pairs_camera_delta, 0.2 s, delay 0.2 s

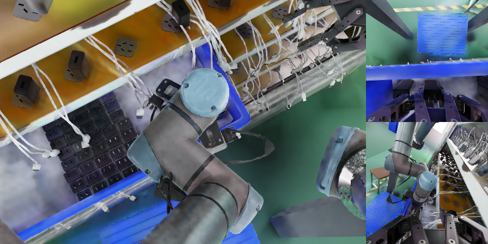R 176 -140 650, -77 35 54, -54 -80 -25, 45. L 20 1 962, -5 15 99, -91 39 -11, 36. Camera 753, 0 -27 -96

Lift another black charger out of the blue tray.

R: position x=+0 y=+0 z=+0 grip=+1 | L: position x=+0 y=-13 z=-48 rotation rx=+0.1 ry=+0.1 rz=+0.1 grip=-21
